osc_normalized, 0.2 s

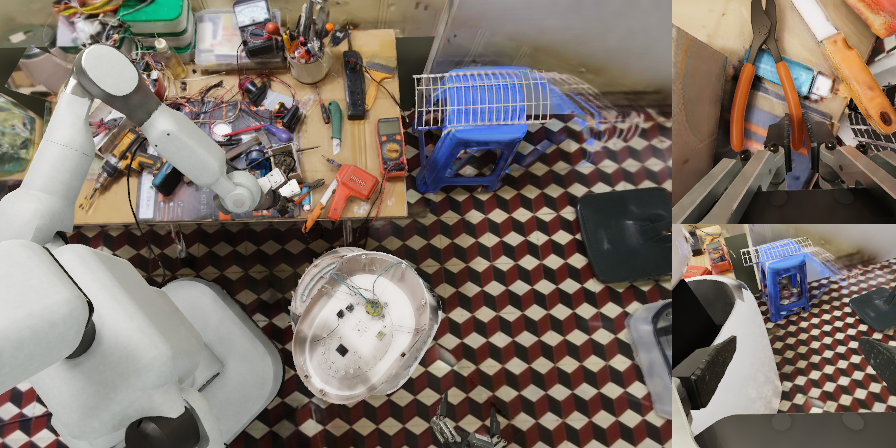R 416 -568 280, 71 41 -56, 48 -88 -4, 100. L 460 72 17, 33 -9 -94, -25 -97 0, 11. Camera 305 -283 1290, 16 17 -97, 73 -68 0

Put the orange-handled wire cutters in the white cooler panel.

[0.000, 0.000, 0.000, 0.000, 0.000, 0.000, -1.00, -0.007, -0.005, 0.074, 0.002, 0.002, 0.000, 1.00]
